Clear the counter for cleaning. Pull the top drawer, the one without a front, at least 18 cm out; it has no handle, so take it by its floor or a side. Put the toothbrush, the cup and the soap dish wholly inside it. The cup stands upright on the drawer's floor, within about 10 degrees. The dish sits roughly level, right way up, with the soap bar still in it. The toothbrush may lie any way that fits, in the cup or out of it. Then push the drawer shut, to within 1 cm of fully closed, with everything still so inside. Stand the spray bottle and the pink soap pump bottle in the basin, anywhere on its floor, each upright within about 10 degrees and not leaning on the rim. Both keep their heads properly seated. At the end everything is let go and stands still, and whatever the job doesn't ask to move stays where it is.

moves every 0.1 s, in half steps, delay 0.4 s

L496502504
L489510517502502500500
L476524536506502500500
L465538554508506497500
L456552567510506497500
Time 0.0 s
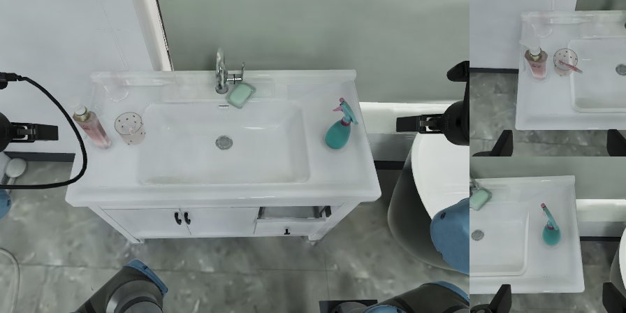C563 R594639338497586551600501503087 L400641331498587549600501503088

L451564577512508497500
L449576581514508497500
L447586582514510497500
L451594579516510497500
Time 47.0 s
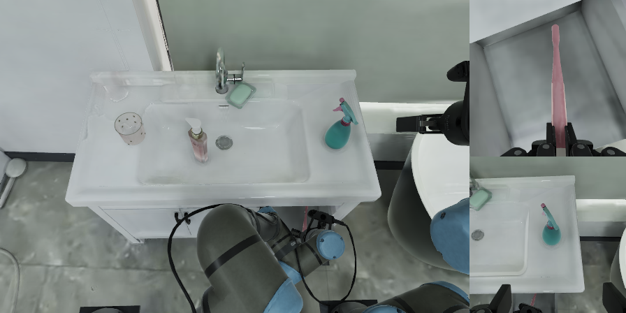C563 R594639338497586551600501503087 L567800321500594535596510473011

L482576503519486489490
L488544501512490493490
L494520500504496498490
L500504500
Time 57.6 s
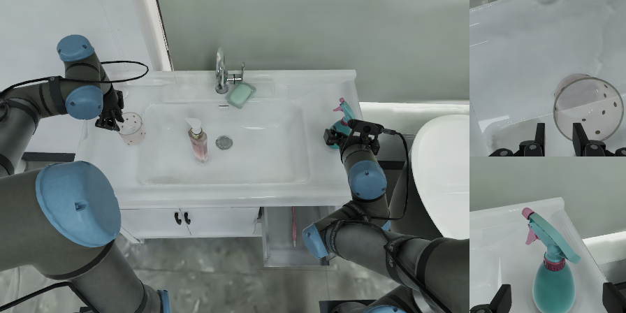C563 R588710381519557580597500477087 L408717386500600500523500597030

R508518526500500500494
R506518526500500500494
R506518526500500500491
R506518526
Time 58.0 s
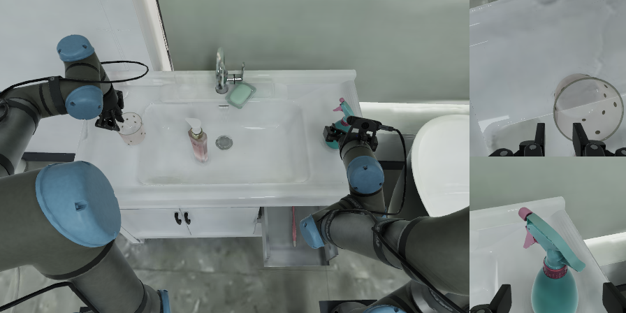C563 R589713385519557580597500477087 L408717386500600500523500597030

R508520526500500500494
R508520526
R508518526500500500495
R508518524
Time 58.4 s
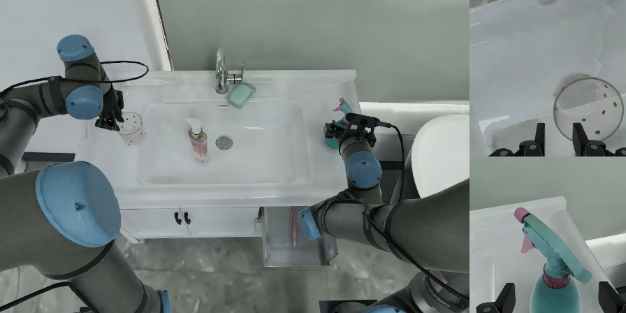C563 R590716390519557580597500477079 L408717386500600500523500597030

R506518524500500500495
R506518524
R503510516500500500460
R502506506500500500460
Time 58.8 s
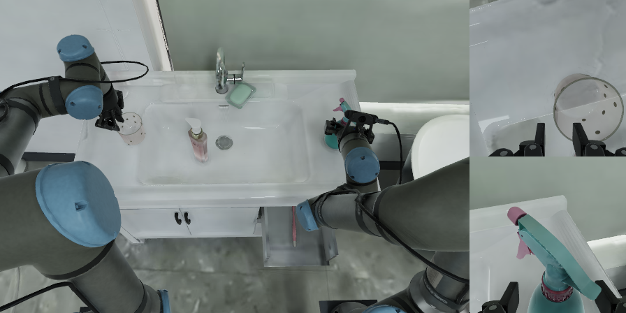C563 R591719394519557580597500477074 L408717386500600500523500597030

R502502500500500500460
R502502500500500500460
R502500498498500500460
R500500498498500500460
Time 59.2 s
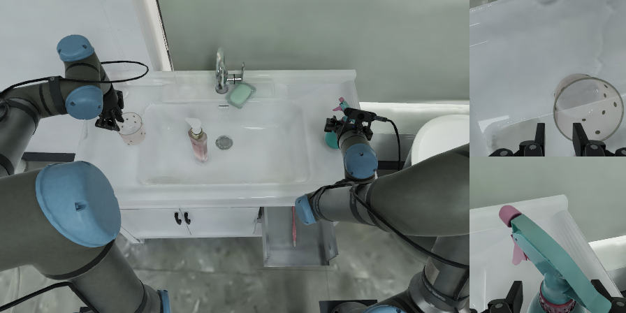C563 R592722398519557580597500477059 L408717386500600500523500597030

R500500500500500500460
hold
hold
hold
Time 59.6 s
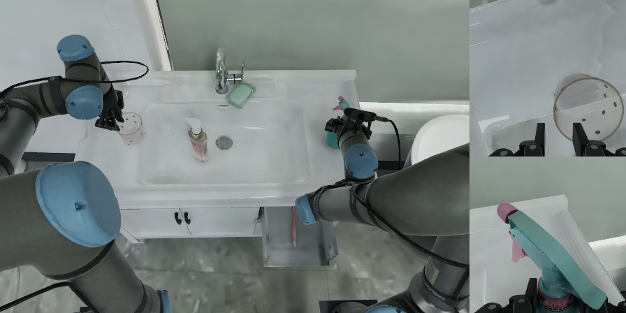C563 R592722398519558579597500477040 L408717386500600500523500597030

hold
R500486500
R498472500
R482448501
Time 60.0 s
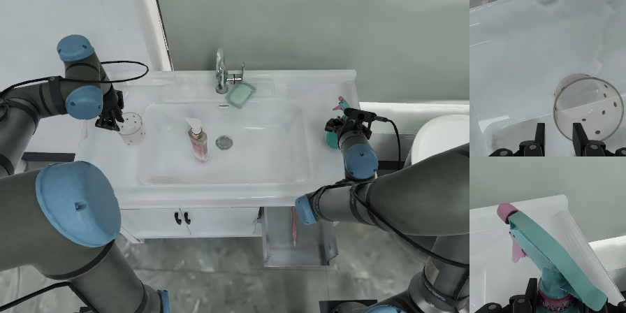C563 R592722398519557580597500477040 L408717386500600500523500597030

R464434502
R440426504
R428428503
R418428503
R420428503
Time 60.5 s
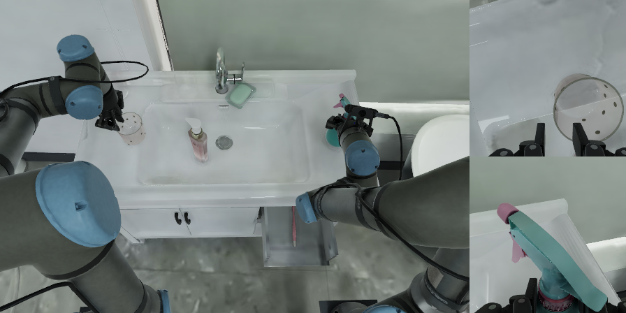C563 R591716398519558579597500477040 L408717386500600500523500597030

R424432505
R430438503
R458462503
R482482501
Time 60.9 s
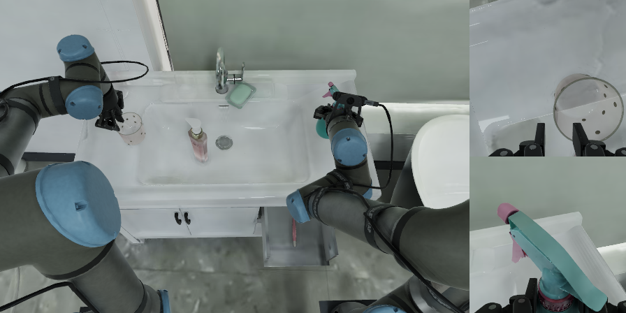C563 R578704398519558579597500477040 L408717386500600500523500597030

hold
hold
hold
R488510505498502502490
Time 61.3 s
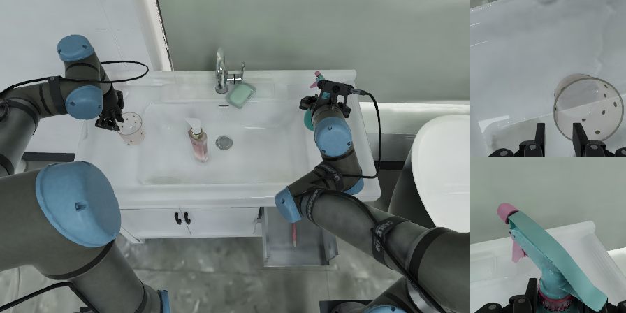C563 R567695399519557580597500477040 L408717386500600500523500597030

R459546515496506502490
R419598523492512503490
R383644524492518503490
R363674515494522500490
R356690501498522498490
R365690487502520496490
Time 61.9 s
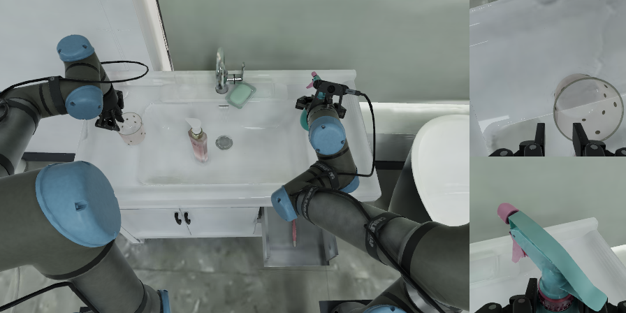C563 R563699400520559578597501475040 L408717386500600500523500597030

R384674475506516498490
R410640472508512497490
R444592478506506498490
R477540487
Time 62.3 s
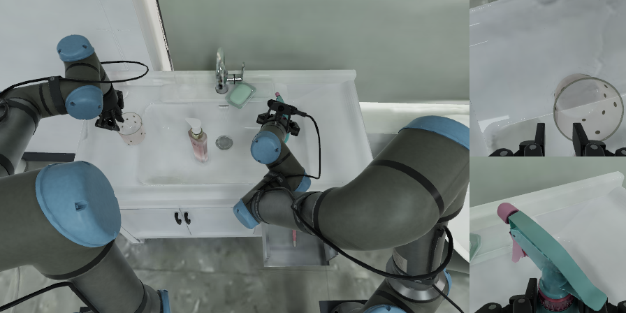C563 R535735402531561573592500461040 L408717386500600500523500597030

R496512496
hold
hold
hold
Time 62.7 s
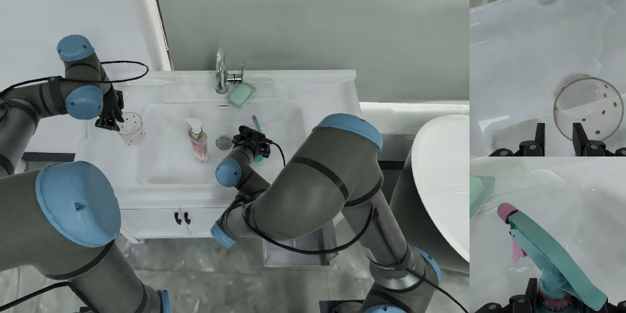C563 R523754398536558573590500456040 L408717386500600500523500597030

R500502500
R500504500
R500506500
R500506500
R500506500
R500506500
R500506500
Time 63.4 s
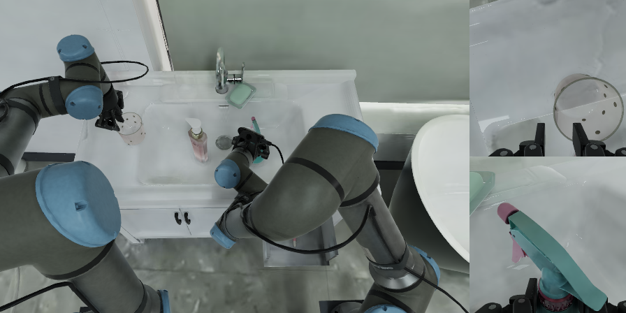C563 R523755398536558573590500456040 L408717386500600500523500597030

R500504500
R500504500
R500504500
R500504500
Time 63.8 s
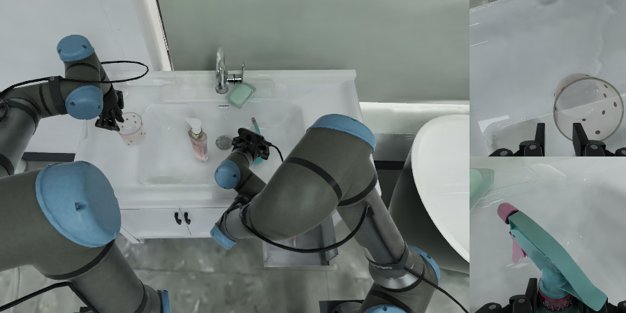C563 R523756398536558573590500456040 L408717386500600500523500597030

R500504500
R500504500
R500504500
R500504500
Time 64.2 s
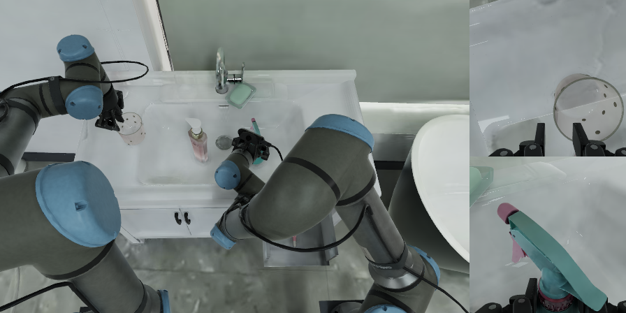C563 R523756398536558573590500456040 L408717386500600500523500597030

R500506500
R500506500
R500500500
hold
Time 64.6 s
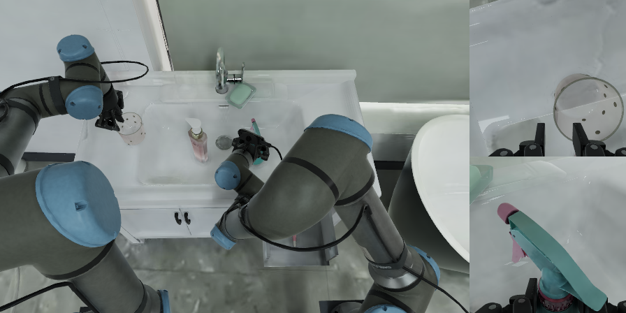C563 R523757398536557574590500456040 L408717386500600500523500597030

hold
hold
R500500500500500500530
R500500500500500500530
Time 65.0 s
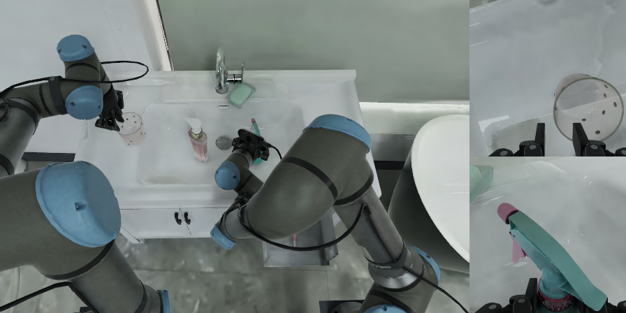C563 R523757398536557574590500456040 L408717386500600500523500597030

R500500500500500500530
R500500500500500500521
R500500500500500500508
hold
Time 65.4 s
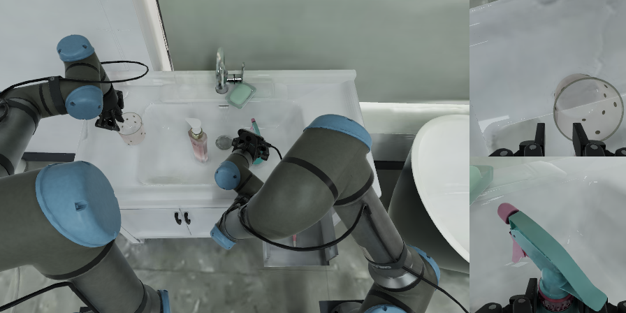C563 R523757398536557574590500456044 L408717386500600500523500597030

hold
hold
hold
hold
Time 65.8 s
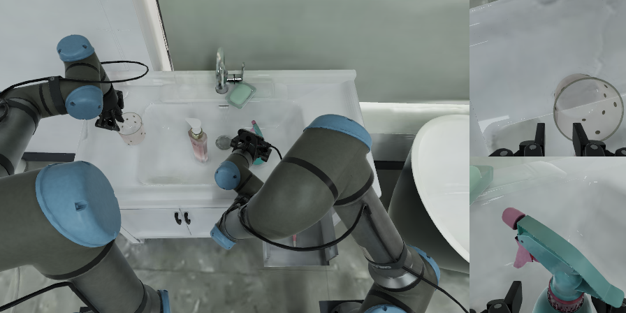C563 R523757398536557574590500456069 L408717386500600500523500597030

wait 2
R491484481
R482470463
R474438446498504504495
R476422443498508506495
R490402467493518514479
R501400492489526521484
R513392513488534527468
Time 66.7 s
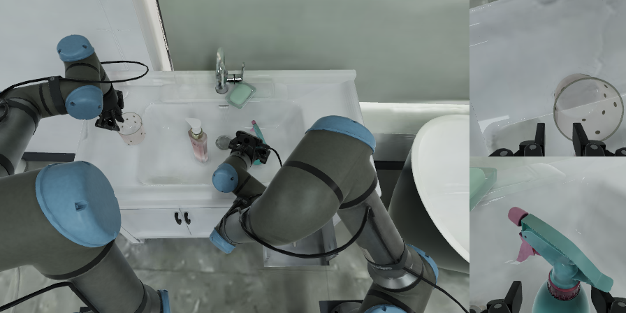C563 R521753393536558573589500455069 L408717386500600500523500597030

R515392513488534527483
R517392515488534527468
R517394515488532525484
R511434511493520516485
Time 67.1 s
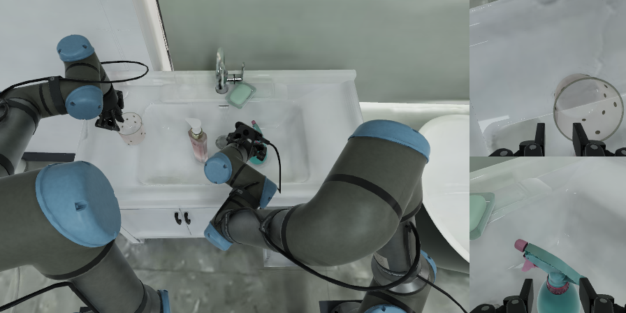C563 R520737389539565566583506445048 L408717386500600500523500597030

R504470506496508506500
hold
hold
hold
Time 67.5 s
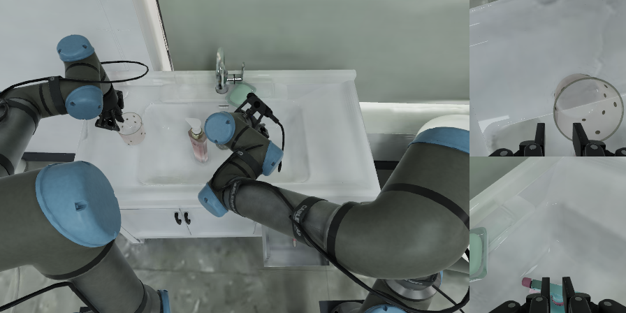C563 R522718392540575552569513428015 L408717386500600500523500597030

hold
R500504504498500502500
R495514516490498505500
R488528535479494511500
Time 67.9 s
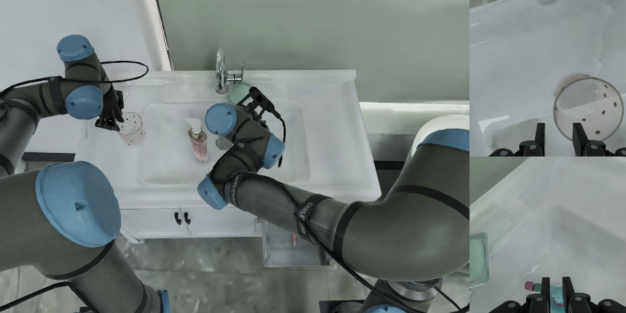C563 R523716392540576550567513427015 L408717386500600500523500597030

R483540553467490518500
R480546567462488527500
R479542582462484533500
R482536593464478538500
R487526601471474542500
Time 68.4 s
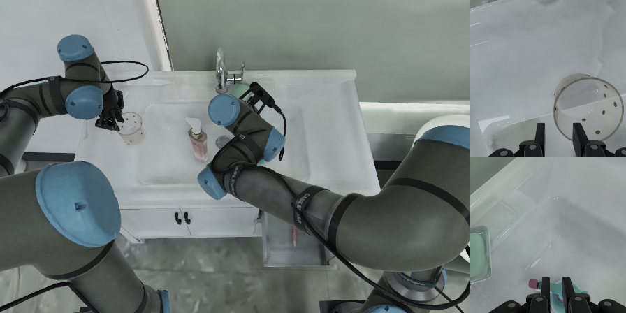C563 R521720397533584542569509428015 L408717386500600500523500597030

R493514603477474544500
R500504598485476541500
R508496586490478537500
R510494567496484528500
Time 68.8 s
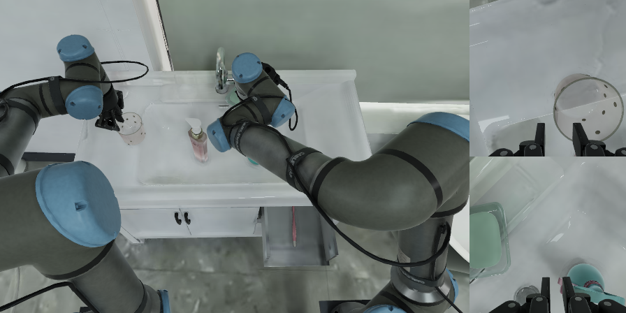C563 R517727414507597524575510435015 L408717386500600500523500597030

R509496542497490518500
R503500518499496508500
R500502504
hold
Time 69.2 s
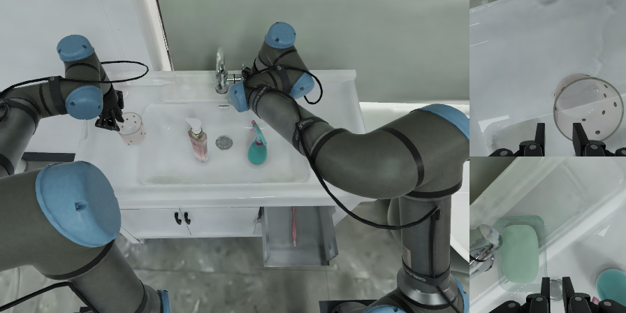C563 R518727429483597517579523444015 L408717386500600500523500597030

hold
hold
hold
hold
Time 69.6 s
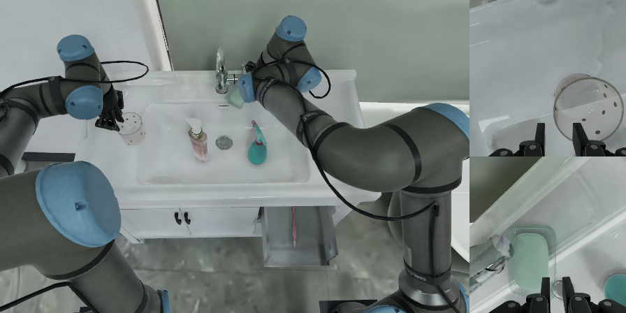C563 R518726432477596515580528446015 L408717386500600500523500597030

R494526504
R485574509500502500500
R481594511
R486562505
R496520500
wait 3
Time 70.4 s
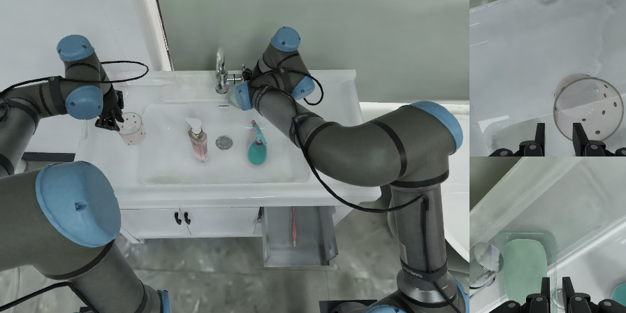C563 R516739434477596515579528445015 L408717386500600500523500597030

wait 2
R498502500
R498504500
R498504502
R500508500
R498508500
R498508502
R498508502
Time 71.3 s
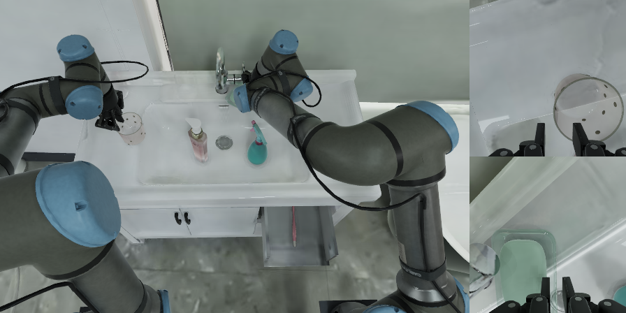C563 R516739434477596515579528445015 L408717386500600500523500597030

R498506502
R498504502
R498506502
R498506502
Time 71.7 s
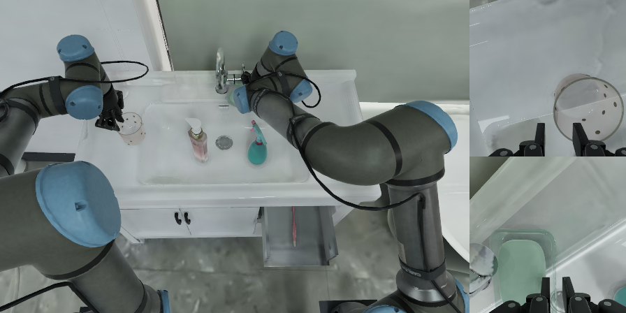C563 R515740434477596515579527445015 L408717386500600500523500597030

R498506502
R498506502
R498506502
R498506502
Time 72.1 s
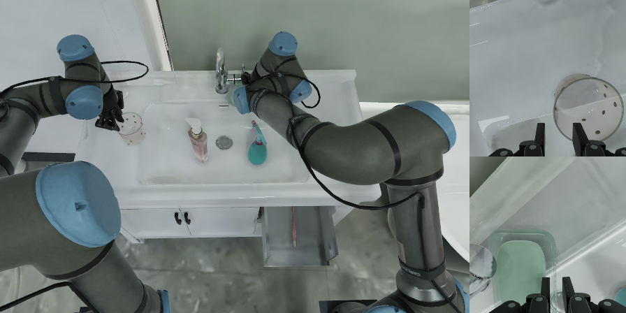C563 R515741434477596515579527445015 L408717386500600500523500597030

R498506502
R498504502
R498504502
R498506502
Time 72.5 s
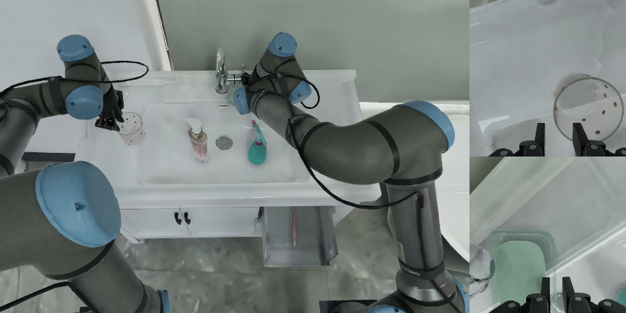C563 R515742434477596515579527445015 L408717386500600500523500597030

R498506502
R498506502
R498506502
R498506502
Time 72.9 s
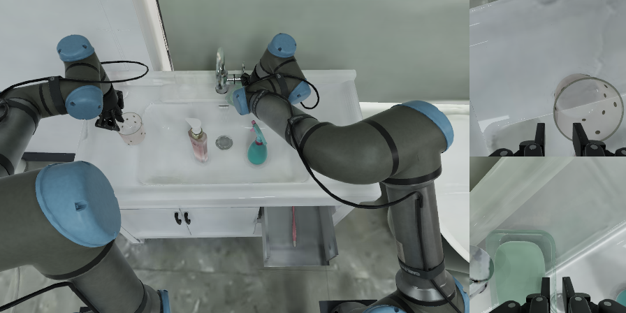C563 R515743434477596515579527445015 L408717386500600500523500597030

R498506504
R498506504
R498504502
R498504502
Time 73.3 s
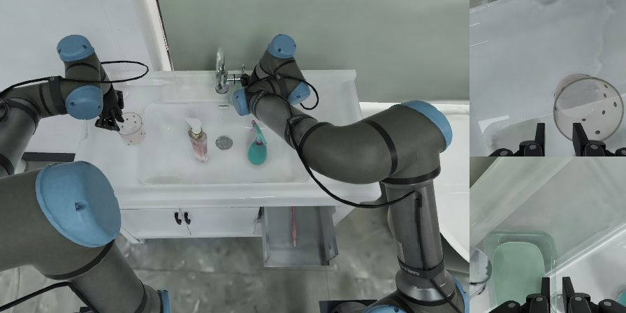C563 R515743434477596515579527445015 L408717386500600500523500597030

R498506502
R498506502
R498506502
R498506502
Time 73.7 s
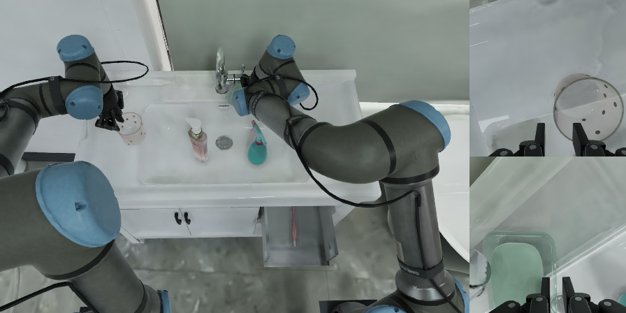C563 R514744435477596515579527445015 L408717386500600500523500597030

R498506502
R498504502
hold
hold
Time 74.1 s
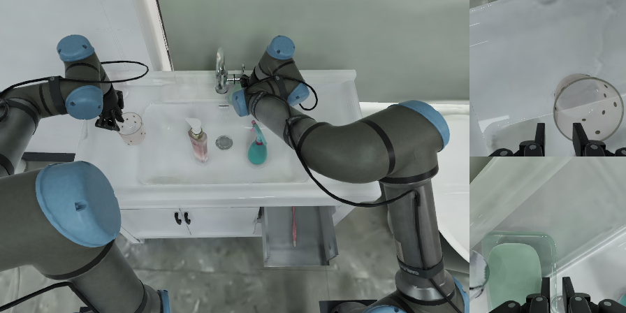C563 R514745435477596515579527445015 L408717386500600500523500597030

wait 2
R500500500500502498484
R500500500500502498484
R500500500500500500486
hold
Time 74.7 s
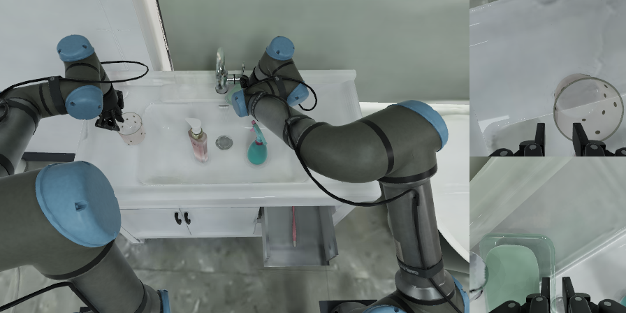C563 R514745435477596515579528445015 L408717386500600500523500597030

hold
hold
hold
hold
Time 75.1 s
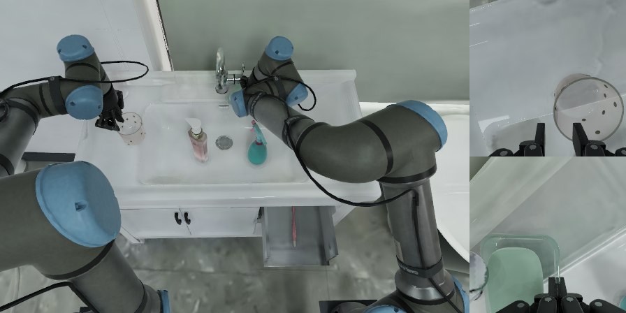C563 R514745435478596515579527445003 L408717386500600500523500597030

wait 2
R503494492498500494497
R507490484493500490497
R508486475495500492497
R504486476
R506488474
R506490474
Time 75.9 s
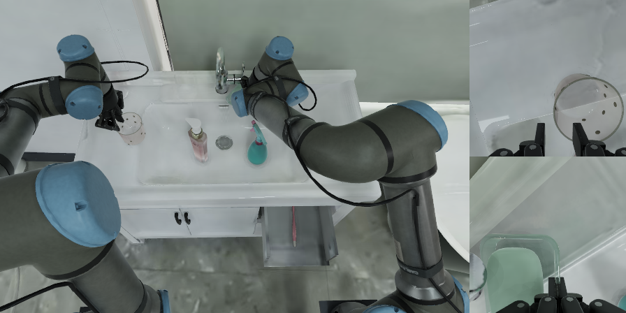C563 R515746434479597514580525445003 L408717386500600500523500597030

R508488473
R506488474
R508484473500502500497
R510480475500504500497
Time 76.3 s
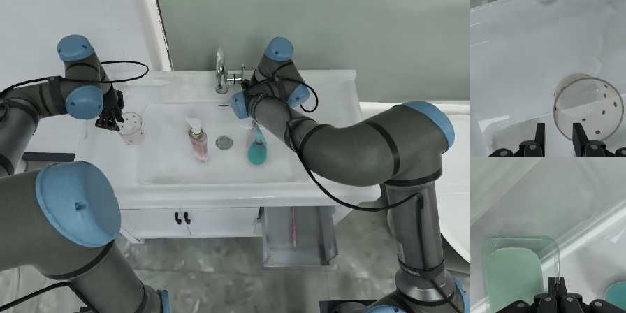C563 R517744429482597513580522444003 L408717386500600500523500597030

R520456473500512500497
R528436470502518500497
R540410461502524500497
R547402457500526500497
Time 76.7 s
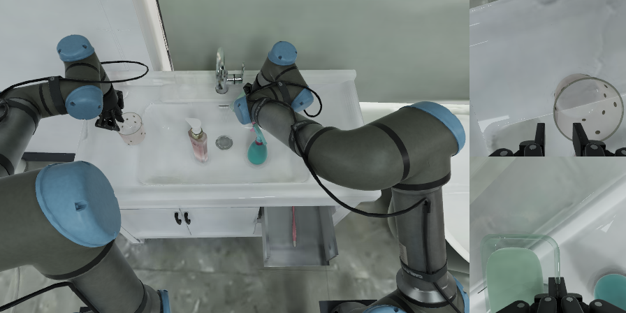C563 R519743424482598513580522444003 L408717386500600500523500597030

R547400457500528500497
R545408459500526500497
R527442476500516500497
R511474489500506500497
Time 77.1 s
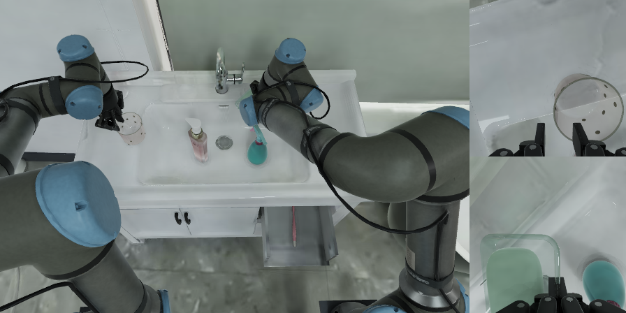C563 R525729417484598515571522433003 L408717386500600500523500597030

hold
hold
hold
hold
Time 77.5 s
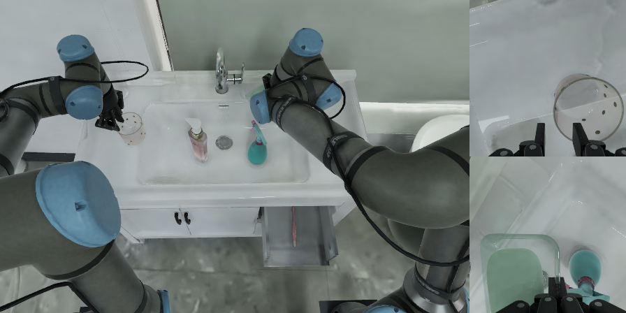C563 R531718412486598516563521425003 L408717386500600500523500597030

R496498498
R489500491500502500497
R480500477498506500497
R470502464496508500497
R461504452494510500497
R454506439494514498497
R449508427494516498497
